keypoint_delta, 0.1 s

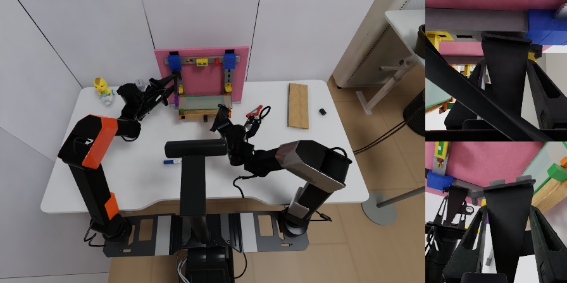R 29 632 463, -22 15 96, 45 89 -3, 41. L -150 597 596, 66 -1 76, -5 -100 3, 41. Camera 806, -1 87 49, 100 1 0

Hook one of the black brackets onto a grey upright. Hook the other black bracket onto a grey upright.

R500500500506512500494489501 L501491501502525502497500499
